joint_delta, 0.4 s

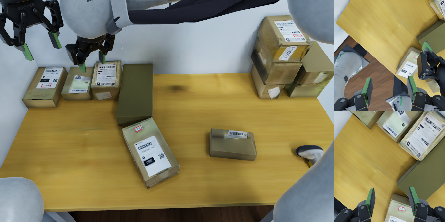R joints 11 21 38 -104 -12 133 11, 475 198 263, 12 22 -97, 69 -72 -8, 62. L joints 9 -26 -10 -128 -9 92 -47, 373 268 384, -17 -8 -98, 76 -65 -8, 65. Camera -104 -6 716, 65 -3 -76, -3 -100 1

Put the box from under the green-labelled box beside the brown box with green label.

R394357556374666495271499 L505438459381461585368501
